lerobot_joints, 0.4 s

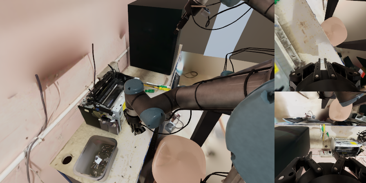R joints 45 -128 111 -94 -71 -42, 365 -356 426, 46 0 -89, -1 100 0, 87. L joints 51 -82 126 -134 -90 -99, 427 131 64, 0 0 -100, -87 49 0, 17. Camera 267 509 711, 27 -69 -67, -93 -36 0
{"right_j1.pos": 45.5, "right_j2.pos": -127.6, "right_j3.pos": 111.3, "right_j4.pos": -93.7, "right_j5.pos": -70.9, "right_j6.pos": -41.8, "right_grip.pos": 100, "left_j1.pos": 51.3, "left_j2.pos": -82.4, "left_j3.pos": 125.9, "left_j4.pos": -133.8, "left_j5.pos": -90.2, "left_j6.pos": -99.0, "left_grip.pos": 19}

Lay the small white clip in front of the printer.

{"right_j1.pos": 45.5, "right_j2.pos": -127.6, "right_j3.pos": 111.3, "right_j4.pos": -93.7, "right_j5.pos": -70.9, "right_j6.pos": -41.8, "right_grip.pos": 100, "left_j1.pos": 48.3, "left_j2.pos": -75.3, "left_j3.pos": 126.3, "left_j4.pos": -141.2, "left_j5.pos": -90.1, "left_j6.pos": -102.0, "left_grip.pos": 0}
